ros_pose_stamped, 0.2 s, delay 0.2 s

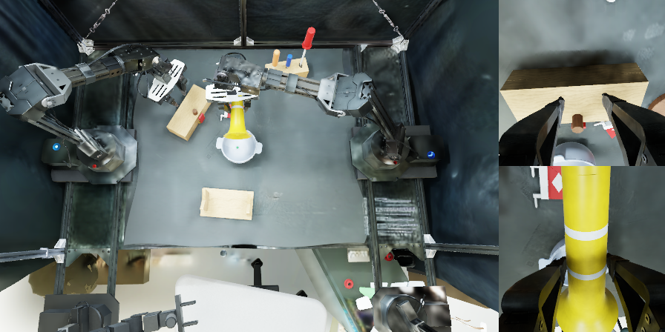R 113 19 147, -7 -12 -99, -1 -99 12, 39. L 183 218 79, -9 -12 -99, 86 -51 -2, 39. Camera -266 -8 1058, 21 -1 -98, -1 -100 1
right_pose: {position: {x: 0.1128, y: 0.0189, z: 0.1474}, orientation: {x: 0.998, y: -0.008, z: -0.036, w: 0.058}}
right_gripper: {position: 0.0386}
left_pose: {position: {x: 0.1828, y: 0.2175, z: 0.0786}, orientation: {x: 0.866, y: 0.494, z: -0.068, w: 0.030}}
left_gripper: {position: 0.0395}

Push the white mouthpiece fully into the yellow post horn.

right_pose: {position: {x: 0.1143, y: 0.0182, z: 0.1460}, orientation: {x: 0.998, y: -0.011, z: -0.036, w: 0.059}}
right_gripper: {position: 0.0000}
left_pose: {position: {x: 0.2255, y: 0.2513, z: 0.0733}, orientation: {x: 0.873, y: 0.487, z: 0.006, w: -0.006}}
